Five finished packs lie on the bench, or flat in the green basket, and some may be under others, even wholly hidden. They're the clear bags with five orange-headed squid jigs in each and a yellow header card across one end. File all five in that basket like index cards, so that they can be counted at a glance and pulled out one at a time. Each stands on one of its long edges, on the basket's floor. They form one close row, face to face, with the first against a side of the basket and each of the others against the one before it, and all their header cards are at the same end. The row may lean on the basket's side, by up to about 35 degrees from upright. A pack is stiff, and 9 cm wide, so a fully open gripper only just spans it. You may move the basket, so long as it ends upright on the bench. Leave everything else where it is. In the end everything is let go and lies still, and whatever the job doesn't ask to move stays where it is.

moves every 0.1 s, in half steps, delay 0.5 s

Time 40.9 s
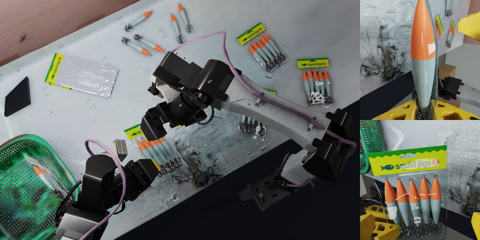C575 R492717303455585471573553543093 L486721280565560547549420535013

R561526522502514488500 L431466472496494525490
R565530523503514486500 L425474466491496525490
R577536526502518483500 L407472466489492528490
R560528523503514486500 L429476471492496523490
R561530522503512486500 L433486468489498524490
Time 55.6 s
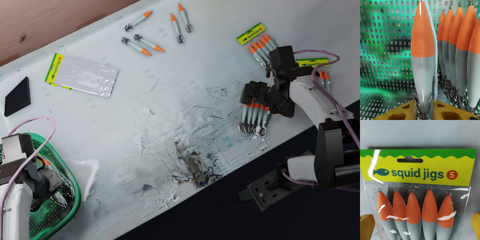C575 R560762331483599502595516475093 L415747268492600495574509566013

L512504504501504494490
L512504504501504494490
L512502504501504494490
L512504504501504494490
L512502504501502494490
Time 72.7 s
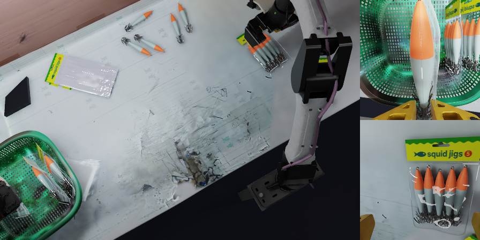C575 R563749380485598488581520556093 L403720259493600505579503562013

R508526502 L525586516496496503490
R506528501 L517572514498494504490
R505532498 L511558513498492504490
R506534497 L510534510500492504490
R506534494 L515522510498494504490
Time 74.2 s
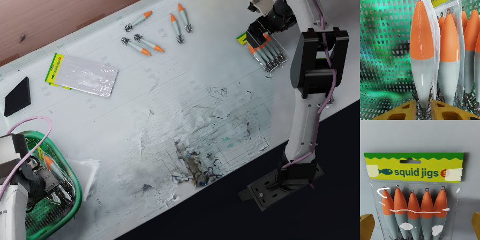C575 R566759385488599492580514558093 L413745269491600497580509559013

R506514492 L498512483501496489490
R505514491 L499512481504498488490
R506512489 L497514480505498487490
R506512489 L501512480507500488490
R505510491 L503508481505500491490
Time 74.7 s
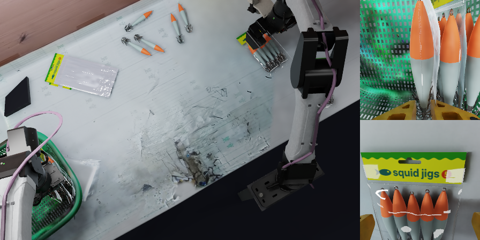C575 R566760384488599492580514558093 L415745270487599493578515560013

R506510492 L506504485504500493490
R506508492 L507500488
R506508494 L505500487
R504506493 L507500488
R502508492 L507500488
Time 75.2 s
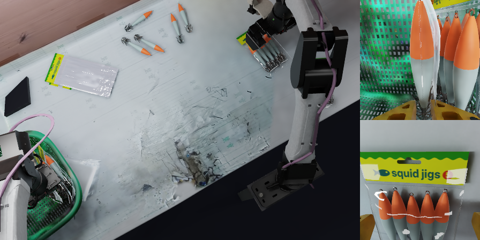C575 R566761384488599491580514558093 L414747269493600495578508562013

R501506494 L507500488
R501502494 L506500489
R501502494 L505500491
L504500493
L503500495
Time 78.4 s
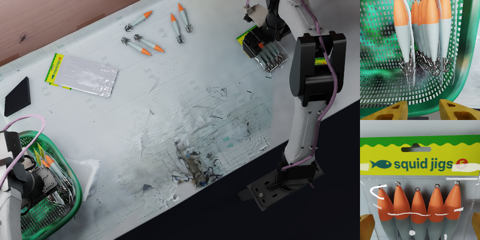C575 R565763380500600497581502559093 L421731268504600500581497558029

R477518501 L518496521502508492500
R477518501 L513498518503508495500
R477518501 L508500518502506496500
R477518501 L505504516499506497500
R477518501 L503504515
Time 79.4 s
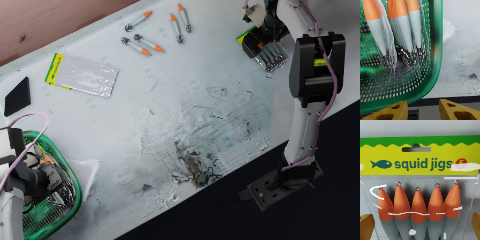C575 R565763380502600498581499559093 L426727270512599503583488554029

R477520501 L498500504
R477520501 L498500504
R477518501 L498500504
R477518501
R477518501
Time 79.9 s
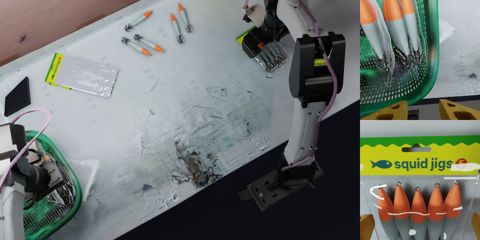C575 R565763380502600498581499559093 L427727271513599501584488553029

R477518501
R477520501
R477520501
R477506501
R478492499
R478474499
R478456502
R483452507497500510500
R491450518493502517500
R497454526491502525500
R506470519485502528500
R502496505484500521500
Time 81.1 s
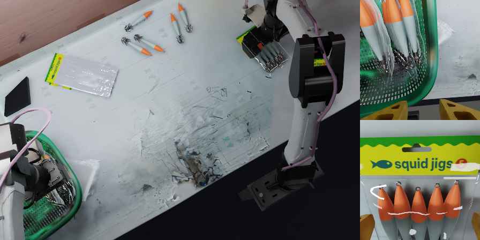C575 R565762380503600498580499559093 L427727272513599502584488552029

R491512500487498516500
R483518498494498511500
R478516502500496509500
R480512507503498506500
R482514508503498506500
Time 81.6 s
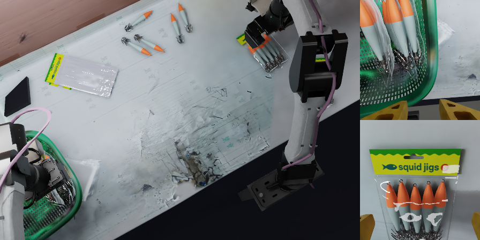C575 R566755384494600493581508558093 L427727272513599502584488552029

R484516509504498505500
R483518507504498505500
R485522503503498506500
R484514505504498505500
R484506509506498506500
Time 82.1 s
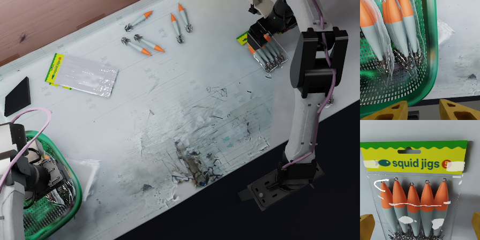C575 R567759383491599488581514557093 L427727272513599502584488552029

R483500514506498506500
R484498512506498506500
R483496511504498505500
R483496511504498505500
R486496509504498505500
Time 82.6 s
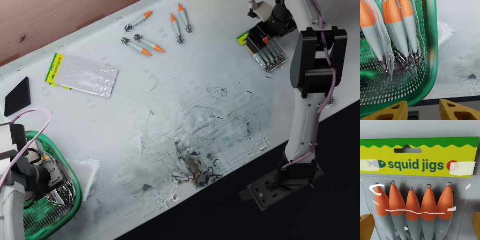C575 R567762382491599487581515557093 L427727272513599502584488552029

R489496508
R494496508
R499496506
R500498504
R501496503
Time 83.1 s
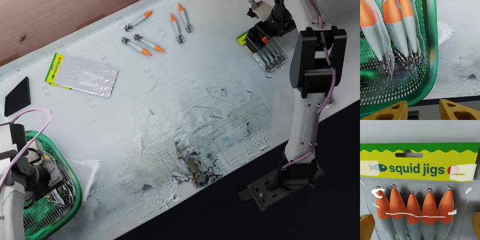C575 R566763382490599488580515558093 L427727272513599502584488552029

R501498503
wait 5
R496500495
R489500492
R484500487
R481502481
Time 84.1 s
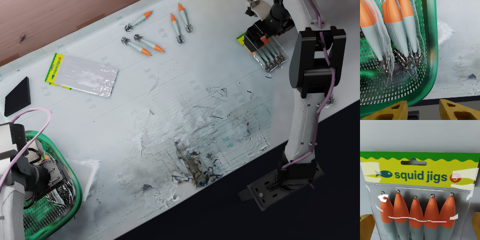C575 R565762383489599490580515558093 L427727272513599502584488552029

R488500480
R494496486503506495500
R499496490508506489500
R499500490510506485500
R500502491512506482500
R501502489512506482500
R503504490513506480500
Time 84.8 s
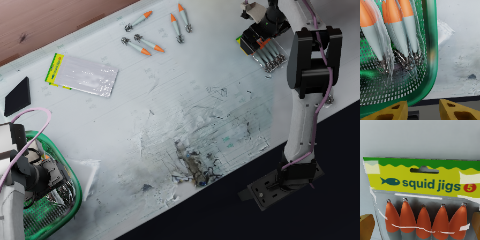C575 R562764382489599489579515560093 L427727272513599502584488552029

R503500490508506486500
R503494490505506491500
R503492490503506495500
R505492491502506496500
R505492491502506496500
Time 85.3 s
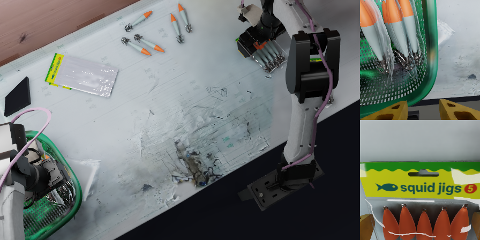C575 R561766382497600496580504560093 L427727272513599502584488552029

R506492489
R506492489
R505492491
R504492493
R502492496
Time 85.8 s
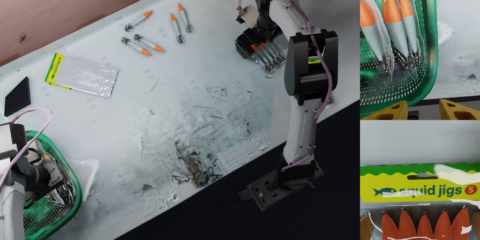C575 R561766382501600498580500560093 L427727272513599502584488552029

R501492498
R500494500
hold
hold
hold
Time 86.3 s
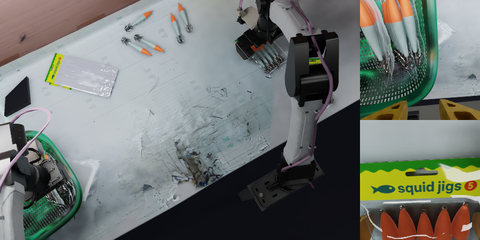C575 R561766380502600499581499558093 L427727272513599502584488552029

R500498500500498500480 L526490512505502496529
R500498500500498500480 L552482526508502489529
R499498502500498500484 L576472536511504483516
R501498503500498500485 L564474532509502482500
R500498504502498501485 L565476531509500482500
R500498504 L570478531508500481500
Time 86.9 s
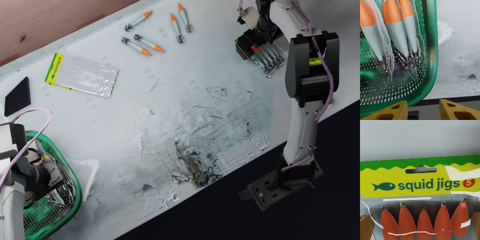C575 R561765380502600499582499558090 L427727272513599502584488552042

R500498504 L580474536509502480500
R500498504 L569476532508502481500
R500490504 L566476533510500481500
R500484504 L570476535510500481500
R500476504 L581472544512502477500
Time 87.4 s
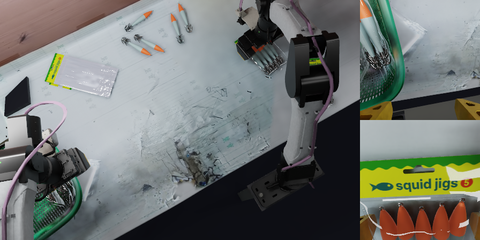C575 R561765380503600498581499558089 L439723278521598508585478548058

R500476504 L570476538510502481500
R486462488499502506490 L570476540510500481500
R470450470494504511490 L572474539511500479500
R457438457491506516490 L585470545514502478500
R459448462491506516490 L569476537512502482500
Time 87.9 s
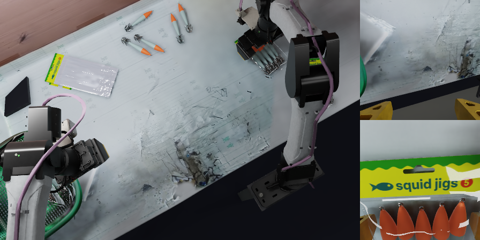C575 R561765380503600498581499558089 L451719283529595511584469545058

R451454456490508519490 L568478539512502482500
R446460448485510524490 L569476541513500480500
R437460436481512526490 L579472547514502478500
R448470445483510523490 L566476538512502482500
R446472439481512524490 L562478538512502482500
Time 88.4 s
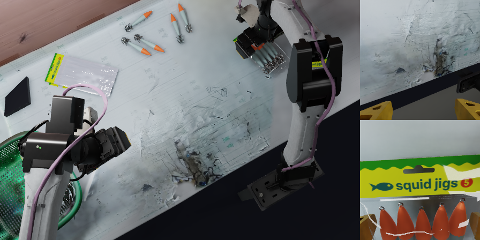C575 R557756376499600497581503559089 L466714290540590516581457540058

R444478431478514524490 L560480537512502482500
R437476423476514528490 L569478541513504480500
R446480437481512524490 L559480534511504483500
R445476438480512525490 L554482534511502483500
R443476437479512527490 L551484532511502483500
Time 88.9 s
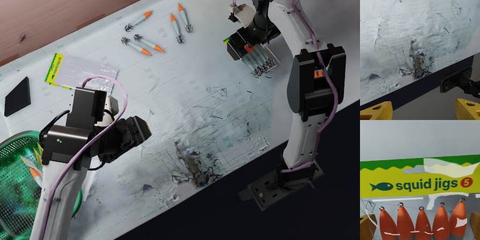C575 R549748370488599494581513557089 L476712295547586520578449536058

R434474428475514530490 L556484535514502483500
R445478438478512524490 L549484531512504486500
R442476439478512524490 L546486529512504486500
R441476436477512526490 L542488527512502486500
R434474428475514530490 L544490528512502486500
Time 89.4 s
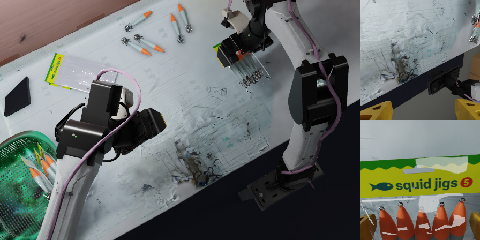C575 R540742360475596488581527552089 L486710299553582522575442533058

R445478441480512525490 L540492524509504487500
R441474445480512525490 L534498521507504488500
R437474448480514528490 L533498520507504490500
R428472439477514531490 L533494520508502489500
R442478451480512525490 L530492516507504490500
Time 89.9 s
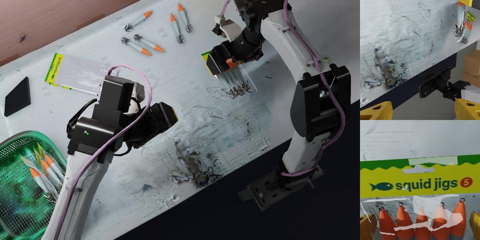C575 R530737350462591481578542546089 L493710303558578525571437530058

R441474453480512528490 L526492514507502490500
R438474451480512528490 L520496513506502492500
R430470440477512531490 L520494513506502492500
R439472453481510526490 L518496509506504494500
R458482477484510521490 L525502513506504494500
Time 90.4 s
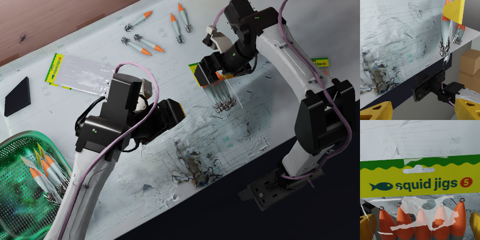C575 R520731338450583476574555539089 L497710305561575526569434529058

R477494497488508514490 L532506517505504496500
R486502501488506509490 L539514521505504496500
R489504499490504506490 L541518522506502494500
R492504498490504506490 L538518523507500495500
R492506498492502507490 L535516523509500496500
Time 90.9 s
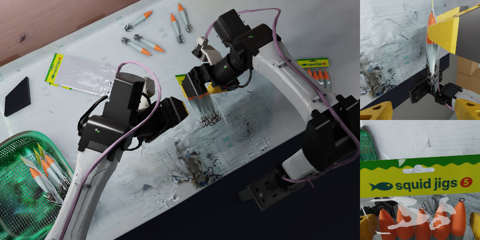C575 R511726328440575472568567532089 L499710306562574527568432528058

R494506499493502505490 L529520522506500497500
R494504499495500504490 L522526519
R495504502 L516528517
R497506501 L515524515
R500508500 L517524514
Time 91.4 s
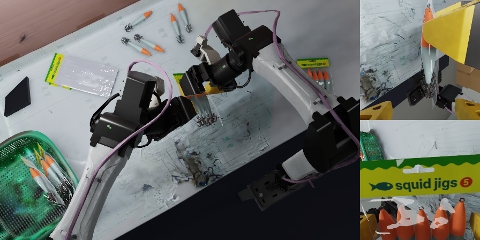C575 R509725328437572472566569528089 L504713308563573526568432527058

R502508501 L518524512
R502506501 L517526511
L512520511
L508514511
L506512510
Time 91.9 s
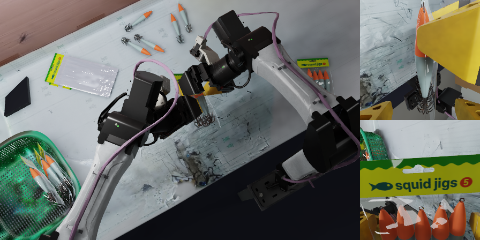C575 R508725328434570471564572527089 L507716310564572526567431527058

L506510510
L506512510
L506512510
L505510507
L504508505
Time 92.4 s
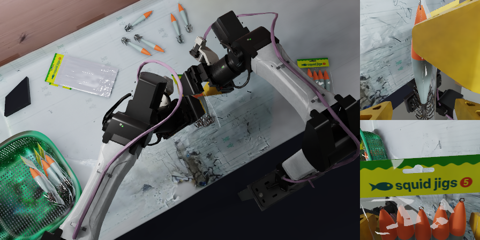C575 R508726328435570470565572526089 L509718310564572526567431527058

hold
hold
hold
hold
hold
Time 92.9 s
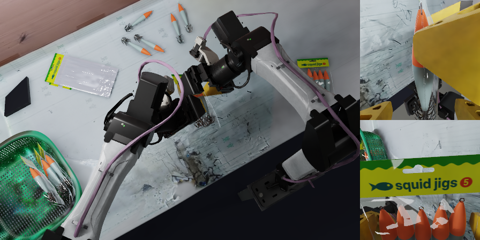C575 R508726328435570470565572526089 L509719311564572527567430526058

L499500497500500500460
L499500497500500500460
L499500497500500500460
L500494500500500500481
L495498497499500502488
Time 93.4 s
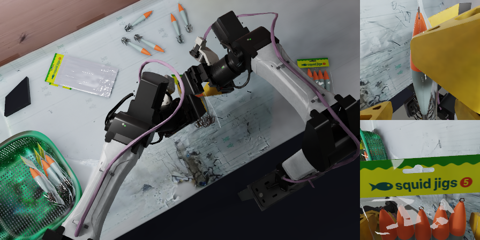C575 R508726327435570470565572526089 L509719311564572528567430525058

L495498497499500502488
L495498497499500502488
L495498497
L497498496
L497498496
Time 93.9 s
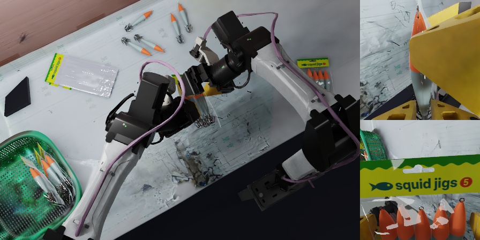C575 R508726327435570470565572527089 L510720311564571528567430525013

L497498496
L497498496
L497498496
L497498496
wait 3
R501500503501502498514
R499500502501502498505
R520480509
R541458517 L505492507
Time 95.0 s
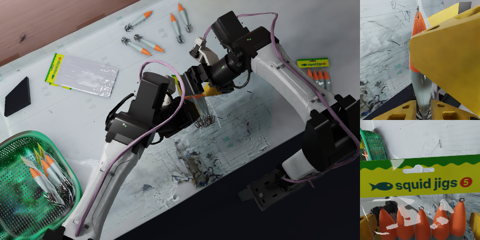C575 R508726327435570470564572527089 L510719311564571528567430525013

R546452520 L509486512507500495490
R561470517501500494500 L482484499505498498490
R574496506499500488500 L455482487504494505490
R588512504498500483500 L433482473501494510490
R567512502499500486500 L438478476501492510490
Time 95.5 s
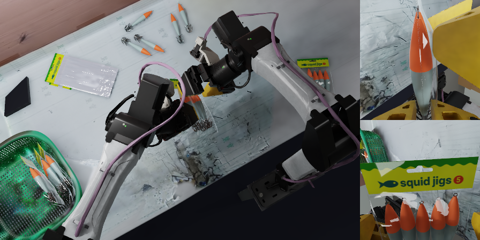C575 R510724329435570471565571525093 L508721309562574525569433528013

R566512504501498485500 L433476473501494512490
R569514507504498484500 L430486465497494514490
R582516512505500482500 L417496455493492517490
R567514511503500486500 L431498463492494514490
R566516508501500485500 L432494461494494515490
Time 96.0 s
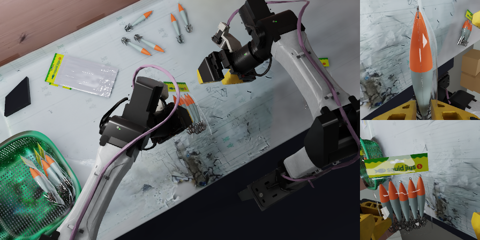C575 R522720334436573476569568523093 L503721307560576526570435529013

R570518508502498483500 L431494459494494515490
R584522513501500482500 L419496452493492517490
R568518509500500484500 L432494461493494512490
R566520508500500484500 L432494461494494515490
R569520507500498484500 L430498458491494516490
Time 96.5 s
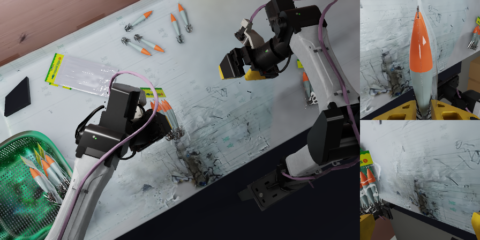C575 R537722338442579481576561522093 L490717302552581527574442533013

R582524512501500482500 L418500449491494518490
R568520509499500486500 L434500458492494514490
R567522506499500486500 L433498455492494514490
R570522508500500484500 L433500452491494516490
R580526511501500482500 L419502447490492519490
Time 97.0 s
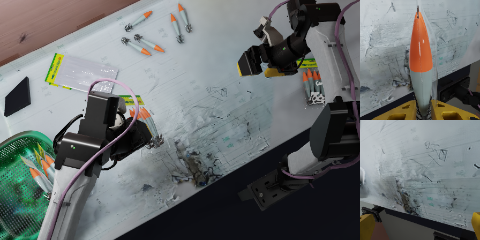C575 R549725341448584484582554520093 L479716297544585527577448537013

R565520510499500486500 L435502456491494516490
R564524512499500486500 L436502454491496516490
R569526515501500485500 L431502451490496515490
R581530519502502483500 L417502447488492518490
R565524514501500485500 L434502453490494515490
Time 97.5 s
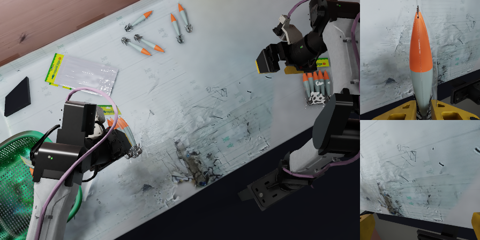C575 R563729344455589488587546517093 L466715291535590526580456542013

R564526516501500485500 L438502451490496515490
R570530517502500483500 L434504449490496515490
R580534520502502483500 L421504444488494518490
R567530515501502485500 L439504453490494515490
R556528514500500487500 L440504452490496515490
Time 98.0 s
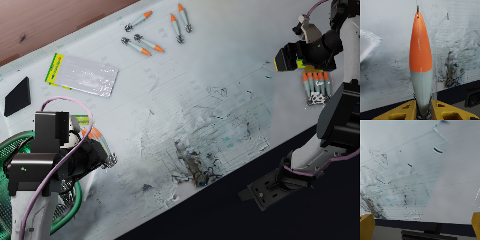C575 R579733348464593491592537512093 L451713284524594525581466547013

R550526513502498488500 L434504449487496516490
R553530515502500488500 L418504442486492517490
R556534514502502488500 L412502439487492520490
R556538514500502487500 L415502438487494520490
R551540514500502487500 L418502438487494520490
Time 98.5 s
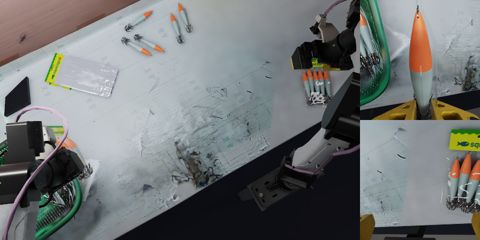C575 R591738351472596494595529509093 L439713278516596523582474551013

R535530507500500491500 L444506452488498514490
R530532507499500493500 L444508452488498514490
R529538504499500493500 L438508451488496514490
R532548504498500492500 L424506443488494518490
R524544497496500495500 L443506454490496515490
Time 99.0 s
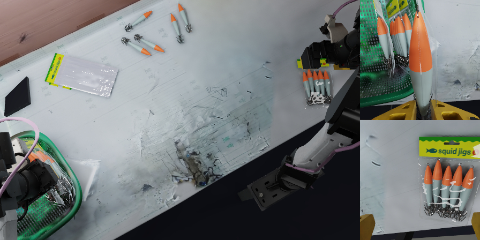C575 R600743353478597496597523508093 L424712271505598520581484556013

R516540495495500497500 L447508455490498515490
R513538493495500497500 L440514456490496515490
R511540492495498497500 L423516449489492517490
R507538490494498499500 L439532461484494509490
R505536491494498499500 L466546475479500498490
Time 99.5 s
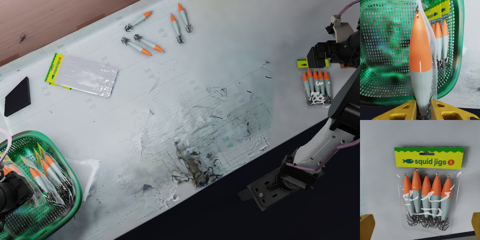C575 R606747356483599499598517507093 L411713264495599516580494560013

R502532492493498501500 L486562483474502488490
R500530491493498501500 L493574487469502481490
R499532488493498501500 L502588492476500485490
R498532487493498501500 L510592499484498491490
R498532487493498501500 L517592502491498495490
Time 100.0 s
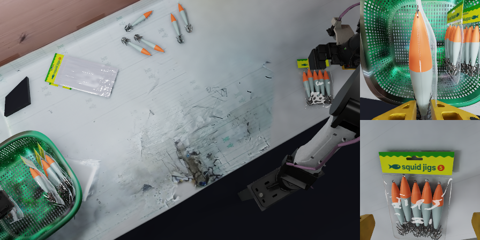C575 R608752357485599500599515506093 L399715257487599511577503563013

R498530487492498502500 L523588517496496500490
R498530487494500503500 L527584530
R496530486494500503500 L528578533499494502490
R496530486494498503500 L518566526499492502490
R496530486494498503500 L510554515497490501490
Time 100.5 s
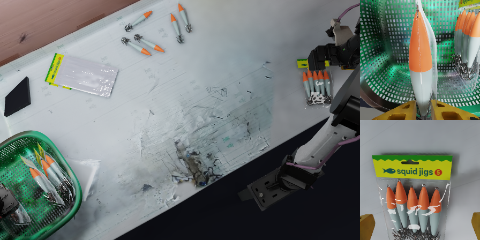C575 R609754357486599500599514506093 L399729256495600499579505561013

R496530486492498502500 L512538511497490501490
R495530484492500502500 L519528510496492500490
R495528484492500502500 L529520513491494504490
R493526483495500502500 L535516514485494508490
R495524484495500502500 L526514507485492508490
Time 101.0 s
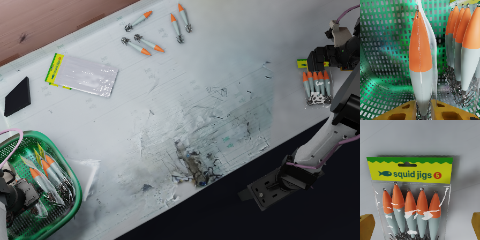C575 R609756358486599500599514507093 L405742261495600499581505559013

R495522484494500503500 L520510506485490510490
R496518486495500502500 L517508502485488510490
R496516486495500502500 L516506504484490509490
R496518486495500502500 L513506500485490508490
R494518486492500502500 L509508496489492503490
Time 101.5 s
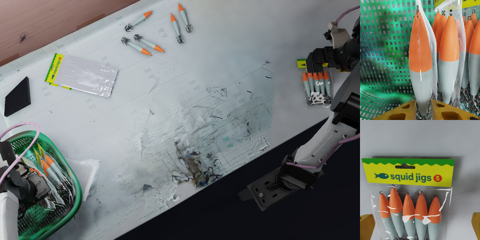C575 R609759357486599500599514507093 L409745266492600499581507558013

R494518486492500502500 L506508492493492501490
R495518484492500502500 L502510488497494494490
R495520484492500502500 L499512486501496489490
R495520484492500502500 L499512486502496488490
R495520484492500502500 L498514483504496484490
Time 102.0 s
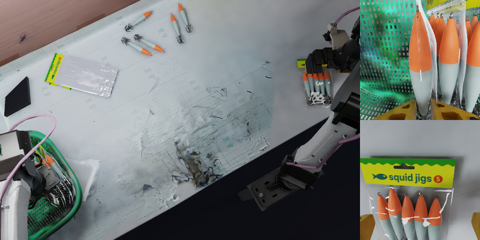C575 R609759357486599500599514507093 L412745269486599493579515560013

R493520483492500502500 L501512482506498485490
R493520483492500502500 L504510484504498488490
R495518484494500503500 L507506488502500492490
R498510492 L506504492
R499502497 L506502489
